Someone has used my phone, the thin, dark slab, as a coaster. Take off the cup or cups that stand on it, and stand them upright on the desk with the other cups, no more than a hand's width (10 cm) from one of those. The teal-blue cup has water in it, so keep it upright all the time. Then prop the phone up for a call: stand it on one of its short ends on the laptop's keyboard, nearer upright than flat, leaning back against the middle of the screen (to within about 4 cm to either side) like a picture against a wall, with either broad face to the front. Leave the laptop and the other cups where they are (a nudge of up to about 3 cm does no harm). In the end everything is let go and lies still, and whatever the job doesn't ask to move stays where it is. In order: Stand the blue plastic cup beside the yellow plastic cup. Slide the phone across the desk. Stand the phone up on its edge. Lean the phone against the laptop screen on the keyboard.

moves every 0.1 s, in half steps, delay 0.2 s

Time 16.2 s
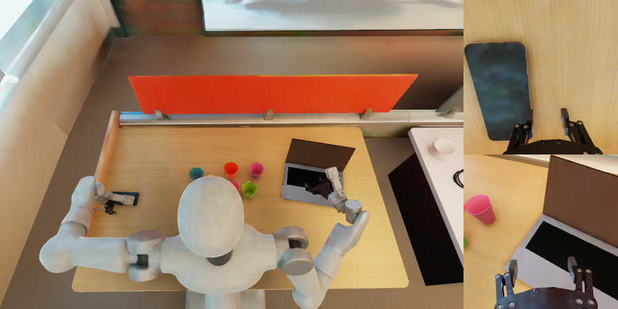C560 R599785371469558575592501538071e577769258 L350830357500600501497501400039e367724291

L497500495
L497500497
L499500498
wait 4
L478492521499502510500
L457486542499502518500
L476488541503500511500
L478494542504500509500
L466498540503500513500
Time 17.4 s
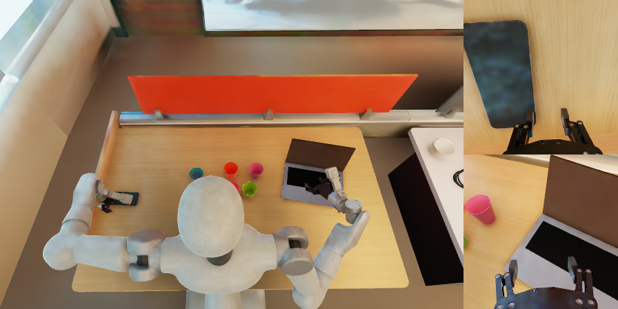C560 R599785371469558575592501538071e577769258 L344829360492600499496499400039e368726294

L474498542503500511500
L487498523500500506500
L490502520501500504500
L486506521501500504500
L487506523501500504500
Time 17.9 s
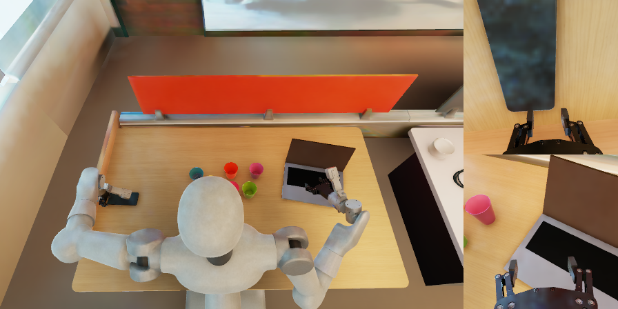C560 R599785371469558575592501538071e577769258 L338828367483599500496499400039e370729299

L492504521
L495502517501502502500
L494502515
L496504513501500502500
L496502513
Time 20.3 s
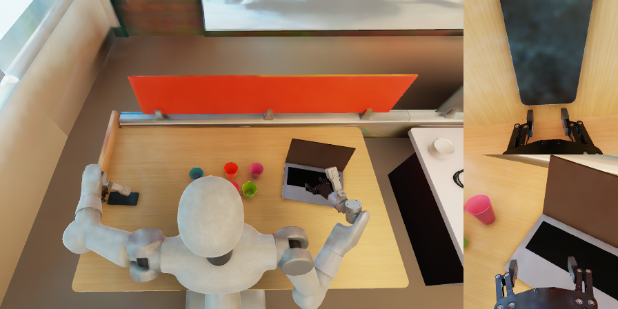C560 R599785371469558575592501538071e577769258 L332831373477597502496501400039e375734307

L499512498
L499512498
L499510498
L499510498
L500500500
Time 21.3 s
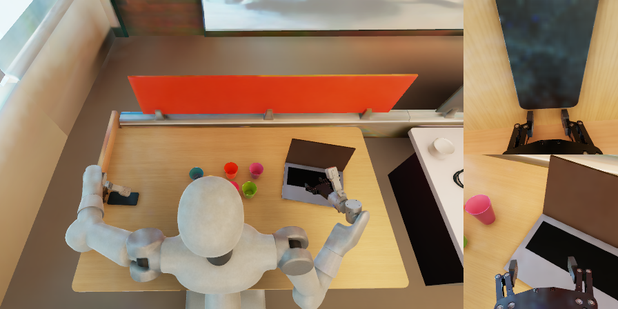C560 R599785371469558575592501538071e577769258 L331834373476597502496501400039e376735308

L511498497
L522496494499500498500
L542496491498502491500
L557498491500504485500
L565500491500504485500
L563498489500504485500
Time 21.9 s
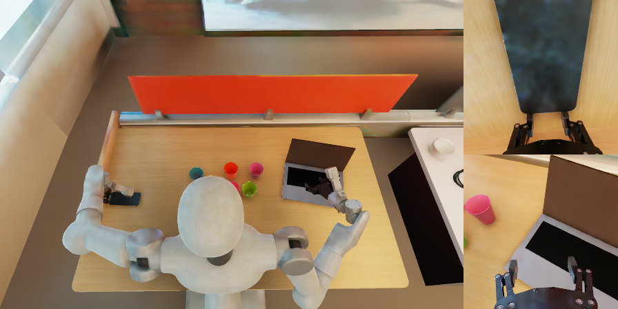C560 R599785371469558575592501538071e577769258 L338834372481598501494500400039e374734306

L565500489498504485500
L563500489498504485500
L567500490498504485500
L564498487499504487500
L564498487500506492500
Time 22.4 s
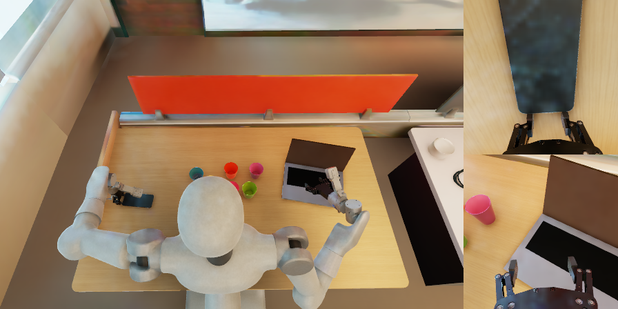C560 R599785371469558575592501538071e577769258 L356834370495600501490500400039e372733301

L564500487499506496500
L568500488
L566500487500504500500
L564500485
L567500483500504500500
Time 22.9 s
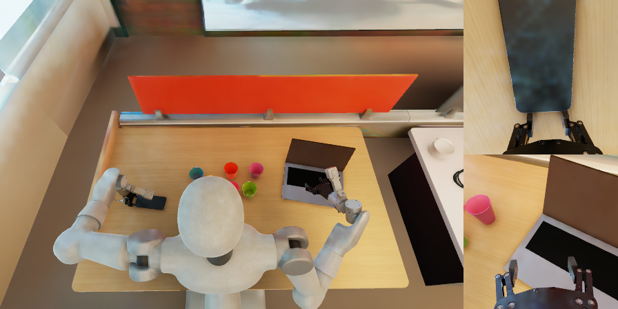C560 R599785371469558575592501538071e577769258 L373834368500600501486501401039e371732298

L567500483
L565500483
L561500482
L556500485
L543500487
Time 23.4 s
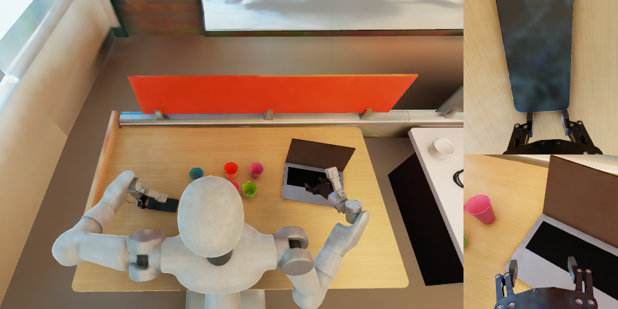C560 R599785371469558575592501538071e577769258 L390834364500600501484501401039e371732297

L536502491
L529502492
L525500492
L514500494
L512502495
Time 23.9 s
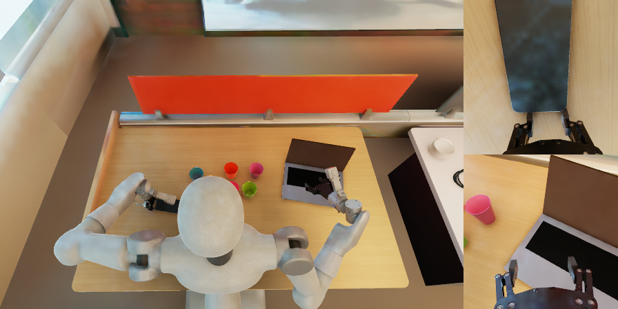C560 R599785371469558575592501538071e577769258 L400834362500600501484501401039e371733297

L514502496e499492510
L514500496e499490510
L510496501
L508496500
L509498498
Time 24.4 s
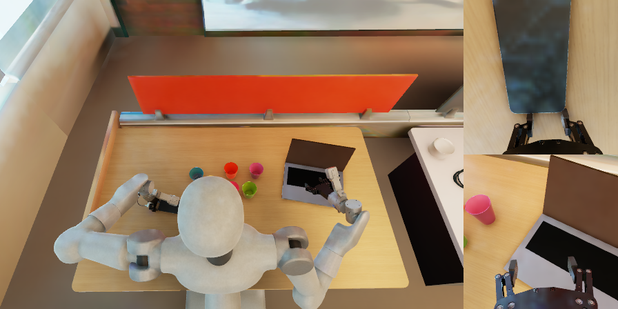C560 R599785371469558575592501538071e577769258 L403834361500600500484500401039e371733298

L508498500
L504500499
hold
hold
hold
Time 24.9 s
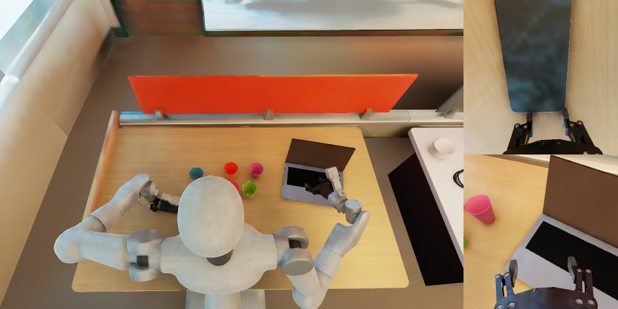C560 R599785371469558575592501538071e576770258 L405834361500600500484500401039e371733298

R469504498500496500471 L496494501500500500531
R440508498498490499471 L491490502500500500531
R424510496498488499481e501486467 L487486503500500500522
R453506497500494500500e514480466 L491488504500500500507
R453512491497492497500 L494486498504492495500
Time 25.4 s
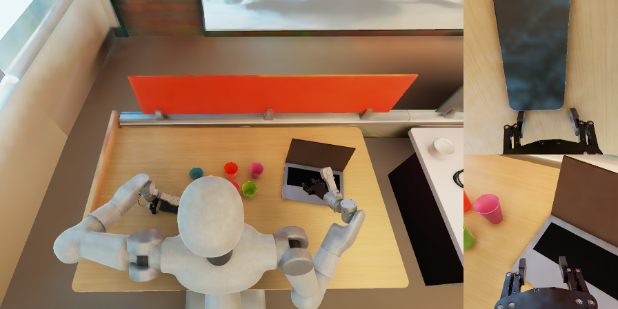C560 R591785371466558574591501542045e575770257 L404833361500600500484500401065e371732298

R438512493497490497500 L498482493507484490500
R424510496498488499500 L493480488507480490500
R451506497500492500500e512484480 L494488490504488495500
R451506497498492499500e516482480 L498494491505488495500
R438512491497490497500 L506494493509484490500
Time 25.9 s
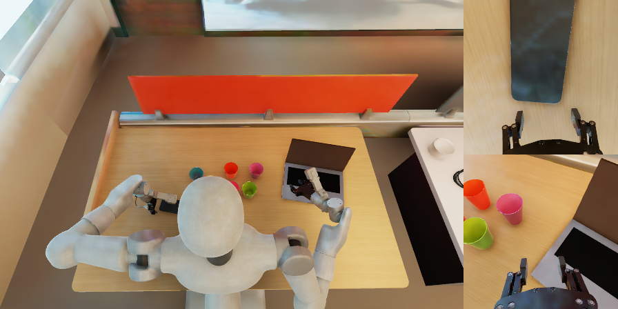C560 R577787371461559570587500549043e575767252 L404829360507600504493505400067e369728294

R422510495498488499500 L501494490507482490500
R449506496498492499500 L498496493504488495500
R451506497500492500500 L502500494504488493500
R438508497501492498500 L507500496507484490500
R424508496498488499500e501500498 L505500491507482490500
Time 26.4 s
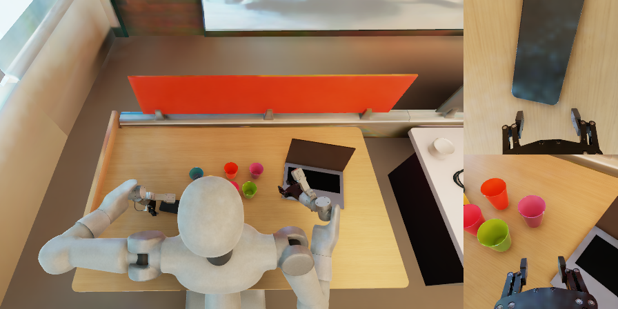C560 R563789370456561566583500555043e576766249 L405828358513598511506511401067e367724289

R449504496498492499500e506498502 L502500492504488493500
R453504497500492500500 L500500492504488495500
R438506497500490500500 L505498495509484490500
R424508497498488499500 L506500493509482490500
R451502499500492500500 L502502492504488495500
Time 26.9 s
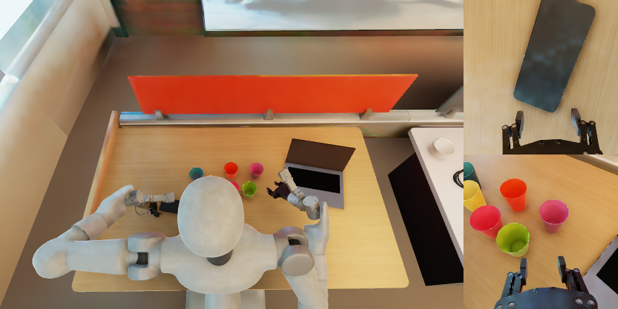C560 R549792369452562562579500561043e576766249 L408828358520596520521515403067e366720286

R451500499500492500500 L504500493504488493500
R438506499501492498500 L505498495507484490500
R422506497500488500500 L505500491507482490500
R449502498500492500500 L503502490504488493500
R452500499500492500500 L505502489504490493500
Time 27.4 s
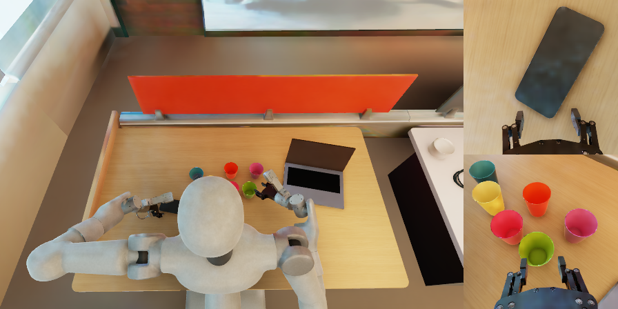C560 R533794368448563557574500568043e575768252 L410828357525592529536519409067e365717283

R438504499500490500500 L508500494507484490500
R426506498500488500500 L507502490505482489500
R451504499500494500500 L503502490502488494500
R452504501500494500500 L505502491504488493500
R438508499498490499500 L508500494507484490500
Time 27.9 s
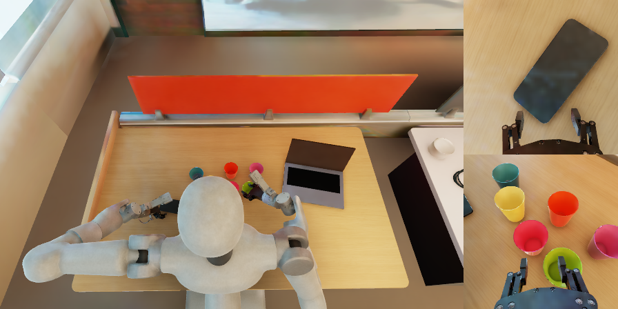C560 R518795367443563553568500574043e574770257 L412828355528589537549520415067e365714282

R426510498498488499500 L508504488507484490500
R452504501500494500500 L504502493504490493500
R452506501500492500500 L503502490502488492500
R440514500498490499500 L505500495507482491500
R427514500496488499500 L509502490507482490500
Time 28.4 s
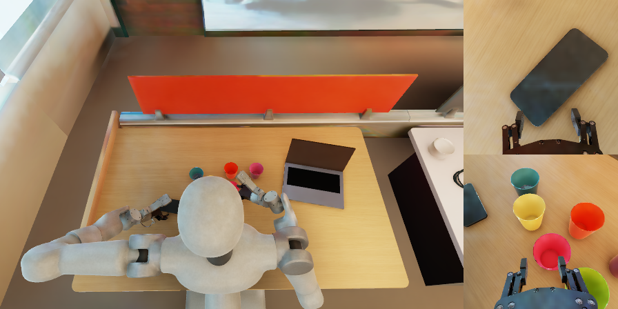C560 R505797367440564548562500578043e571773262 L414828355530584546560520423067e365713281

R452506501498492499500 L507502490504490493500
R453506504500492500500e473512522 L505502491504488493500
R439516502498490499500e463514527 L508500494507484490500
R421516499495488503500 L511504491506482487500
R452510501498492501500 L508504492503488490500
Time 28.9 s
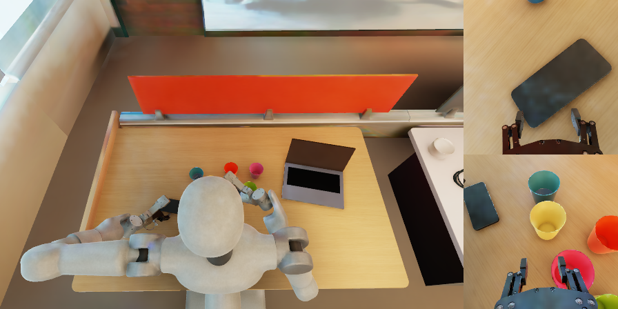C560 R491801367437566541556501583043e567776270 L415828354529578555572520433067e365713281

R454512502498492501500 L508502492504488493500
R440520500496490499500 L508500494507484490500
R427520500496488501500 L513502489508482488500
R453512504498492501500 L507504491504488493500
R455514504498492501500 L508504492502490492500
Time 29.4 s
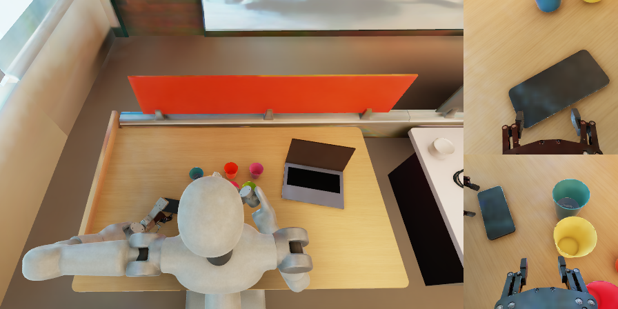C560 R476805366434567533548504588043e560778277 L418828353528572564582516445067e365715280

R441524502496490499500 L509500496507484490500
R429526501494488500500 L511502491508480488500
R453514504496492501500 L507504490502488492500
R455516504496490501500 L507504491504490493500
R442528500496488501500 L507502496507484490500
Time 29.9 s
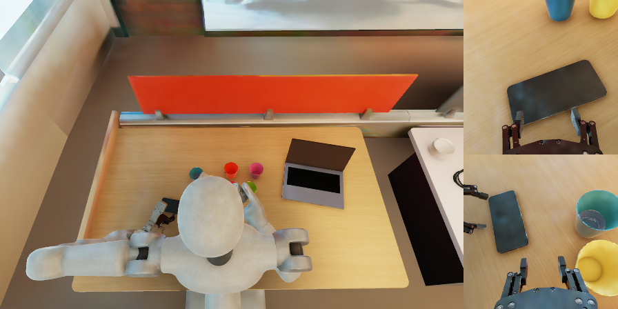C560 R462811366431568525541508591043e553779285 L420828351525566571590512457067e365719280

R431532502494488500500 L511506491508482488500
R454518502496492501500e489494540 L506504493504488493500
R455516504496492501500e491492545 L506506493504488493500
R450530507496488499500 L505506497507484490500
R436532505494486500500 L510510493505484489500
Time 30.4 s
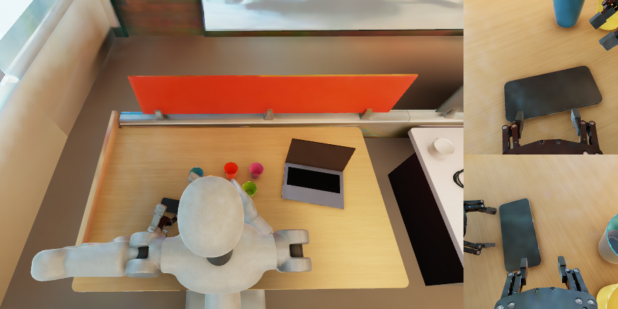C560 R449817366429568515533513594043e546778294 L422828350521560577595507469067e367724279

R454518502496492501500 L506508493504488493500
R462514502496494501500 L505510497504494495500
R462518502496492501500e488484542 L500512500501496498500
R462516502496492499500e491482547 L502512501501496498500
R475514508501494498500 L500510500
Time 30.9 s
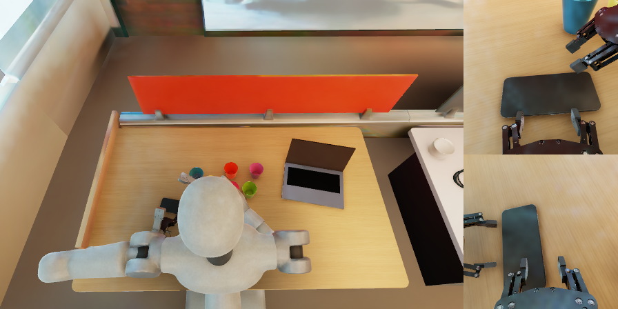C560 R438824366428569506525518595043e540776302 L424829350517555582598501479067e368730278

R482508505 L500508500
R483506501498498499500 L498508499
R483506501498496499500e498488529 L499508502
R484504500e504486530 L499508502
R496508507 L499506502e505508491
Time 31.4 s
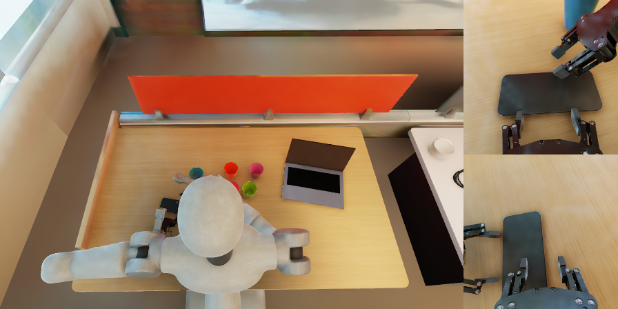C560 R432826367427569501521520596043e537773309 L424832350516555582598500480067e369733277

R495508505501498498500 L499504502e503508490
R491506502 L498506499
R488502499498498501500 L499506502
R490502499e504488524 L499506502
R494502500e507490521 L498506499
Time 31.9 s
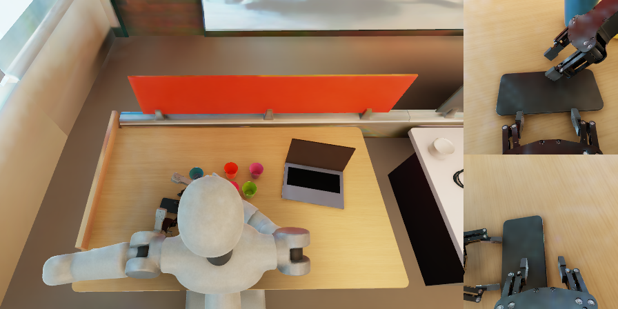C560 R430828367428569500520520596043e536771313 L424833350516554582598500480067e370734276

R506504508 L497506497
R503504503 L497506497
L497506497
L497506497
L497506497
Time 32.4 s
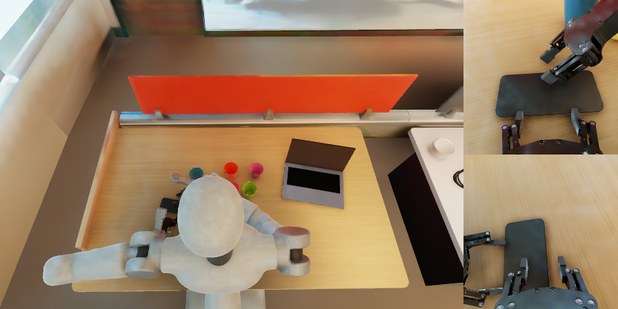C560 R428828367427569499519521596043e537770316 L424833351517554583598500480068e370735276

L497506497
L497506497
R501504498 L497506497
R499506496 L497506497
R499506496 L497506497
R497508495e507494512 L497506497
R497508495e508494515 L497506497
R504506501 L497506497
R501506498 L497506497
R497508495 L497506497
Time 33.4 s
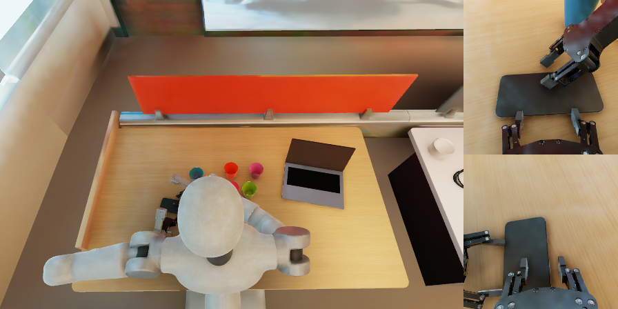C560 R428830366428569499519521596043e537769317 L424833351517554583598500480068e370735276

R499506496 L497506497
R500500500 L497506497
L497506497
L497506497
L497506497
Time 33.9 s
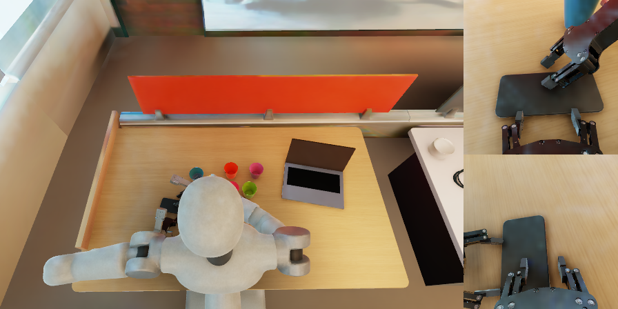C560 R428831366428569500519521596043e538769317 L424833351517554583598500480068e370735276

L497506497
R497502489 L497506497
R497502482 L497506497
R496502478 L497506497
R497502481 L497506497
R499502483e511500505 L497506497
R498502485e512498508 L497506497
R502504492 L497506497
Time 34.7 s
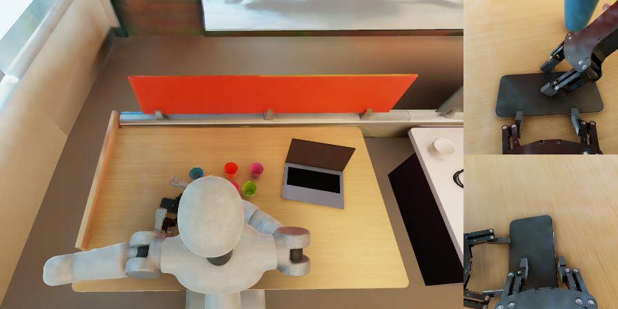C560 R427831363427569499519521596043e538770316 L424833351517554583598500480068e370735276

R501502490 L497506497
R500502485 L497506497
R499502483 L497506497
R497500481 L497506497
R496500478e510496507 L497506497
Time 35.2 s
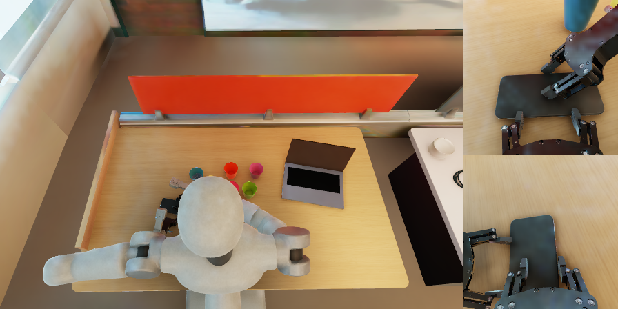C560 R427831362427569501520520596043e540770316 L424833351517554583598500480068e370735276

R496500478e509494511 L496506499
R495500480 L496506499
R495500480 L494506498
R493500479 L494506498
R493500479 L494506498
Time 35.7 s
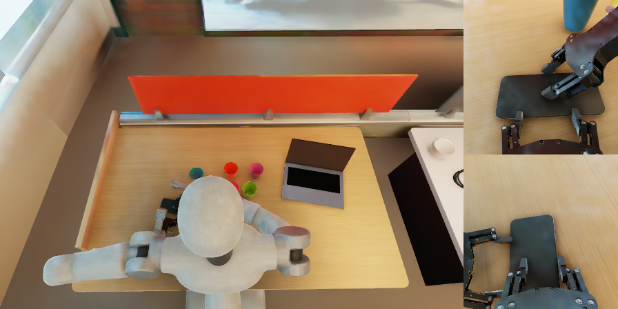C560 R428831362428569502521519596044e541769318 L425833351517554582598500480069e370735276

R493500479 L494506498
R493500479 L494506498
R493500479 L494506498
R493500479 L494506498
R494498476 L494506498
R495496474 L494506498
R495494472 L494506498
R493492471 L494506498
R491490473498496501500 L494506498
R490490475498494501500e506496508 L494506500
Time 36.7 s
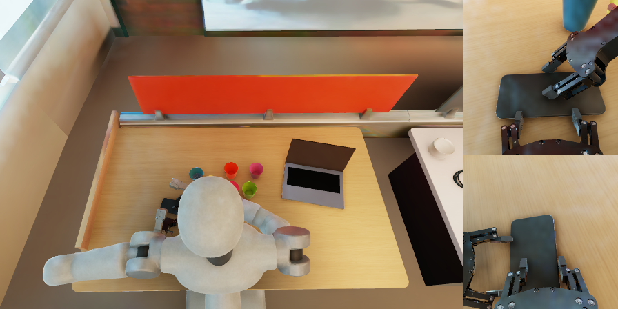C560 R428830362428569503521518596045e542769317 L425833351517554582598500480070e370735276

R490488475498494501500e507494510 L494506500
R490486475498494501500 L494506498
R490484475 L494506498
R489484474 L494506500
R489482474 L494506500
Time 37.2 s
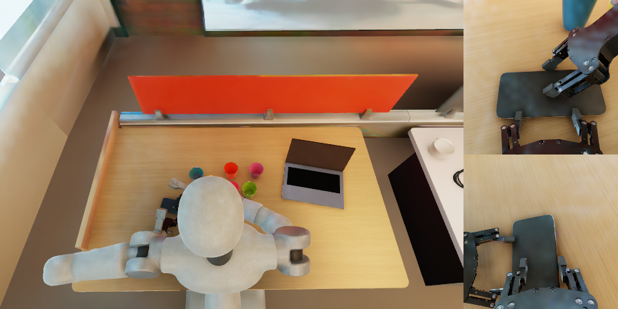C560 R428828361429570503521517596045e544769319 L425833351517554582598500480070e370735276

R489482474498496501500 L492506498
R489482472 L492506500
R489482472e509496507 L494506500
R489484472497496503500e508496508 L494506500
R489484472 L494506500
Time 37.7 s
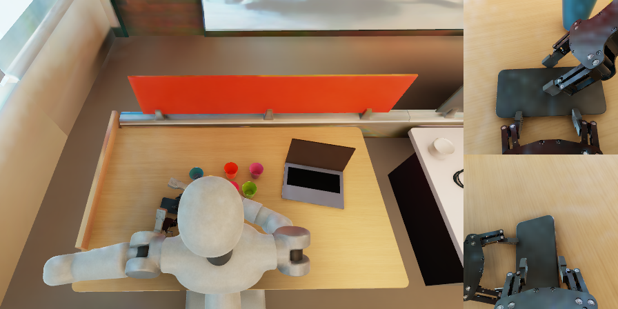C560 R428825361429570504521516596045e544769319 L425833350517554582598500480070e370735276

R490486470499496502500 L494506500
R490486468 L494506498
R492492471 L494506498
R492498475496496501500 L494506500
R492500477496496501500 L494506500
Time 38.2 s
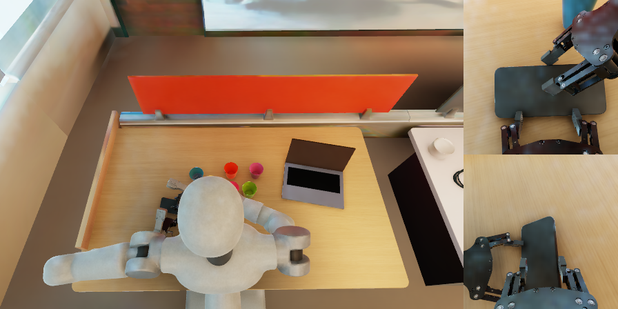C560 R428822359429570505521515597045e546768320 L425833351517554582598500480070e370735276

R492500477496496501500 L494506498
R492500477496496501500 L494506498
R492500477496496501500 L494506500
R492500477496496501500 L494506500
R492500477496496501500 L494506498
R493498473 L494506498
R492498471498496499500 L494506500
R491494466 L494506500
R491492464498496499500 L494506498
R492492462499496502500 L494506498
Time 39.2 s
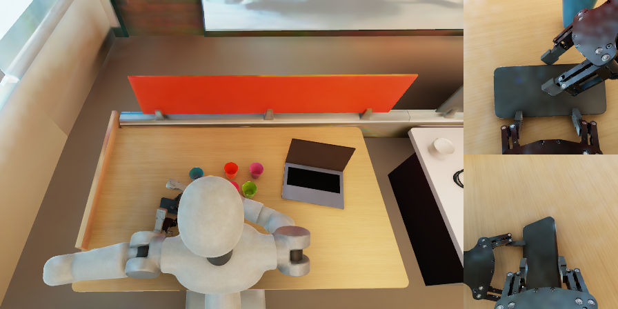C560 R427821359429570506521514597045e546768319 L425833351517554582598500480070e370735276

R494492461 L494506500
R496494462498496499500e508500500 L494506500
R496496462499496498500e508498502 L494506498
R498498462501494498500 L494506498
R498500462 L494506500
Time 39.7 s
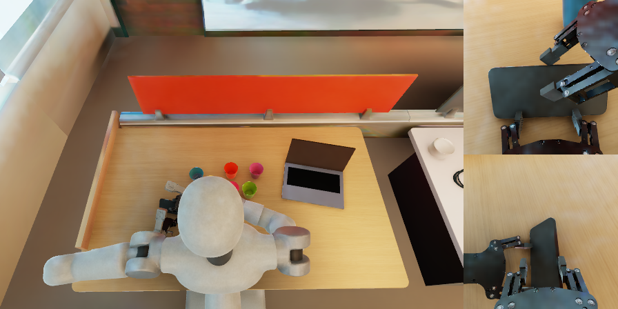C560 R426817355428569508521511597045e547769318 L425833351517554582598500480070e370735276

R499502466499498498500 L494506500
R500504469501498496500 L494506498
R500504469 L494506498
R500506469 L494506500
R500504477501498498500 L494506500
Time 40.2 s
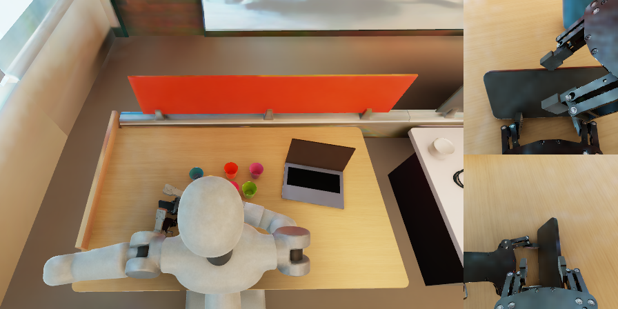C560 R426815351429569509520508598044e548770318 L425833351517554582598500480070e370735276

R499496487e505496505 L494506498
R497496487e506496508 L494506498
R499496496504500499500 L494506498
R499496498 L494506498
R499496496 L494506498
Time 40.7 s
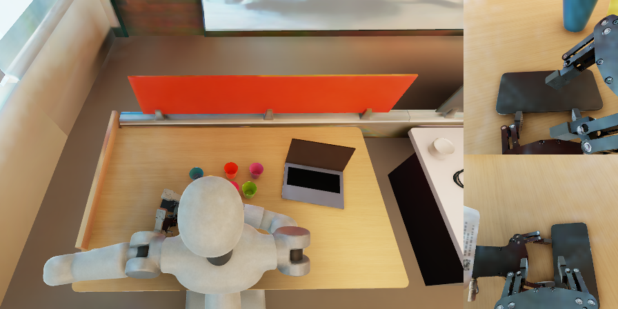C560 R426816347430571508519508598043e549770317 L425833351517554583598500480070e370735276

L494506498
L494504498
L494504498
L494506498
L494506498
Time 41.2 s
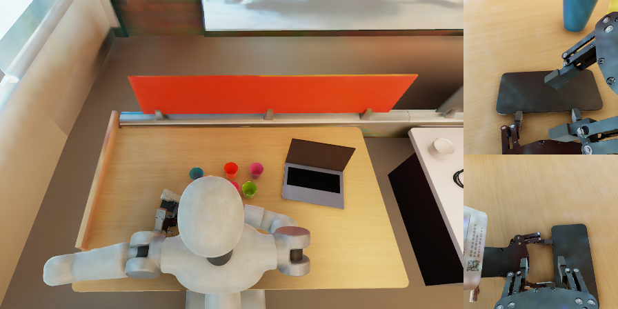C560 R425816346430570509519507598043e549770318 L425833351517554583598500480070e370735276

L494506498
R503516526496500501500 L494506498
R506530552489500503500 L494504498
R508526554491500502500 L494504498
R505522557494502500500 L494506498
R502526561489500503500 L494506498
R504522553491502502500 L494506498
R504516545496502501500 L494506498
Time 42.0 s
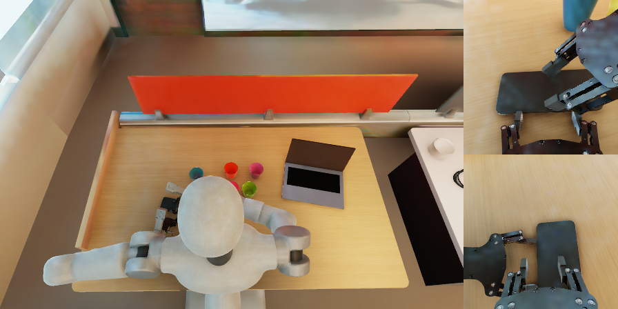C560 R427822356428570502518515597043e547767322 L425833351517554583598500480070e370735276

R499512533495500503500 L494504498
R502516530 L494504498
R498516520498500501500 L494506498
R498518508 L494506498
R499522504 L494506498
